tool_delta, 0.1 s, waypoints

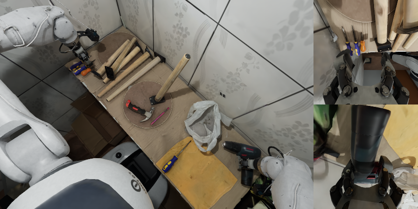R 436 800 -64, -4 100 1, -100 -4 6, 72. L -385 709 469, 0 100 0, 69 0 -73, 79. Camera 840, 0 96 29, 100 0 0

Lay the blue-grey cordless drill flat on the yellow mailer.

R517529489501500499459 L501500500499500500501
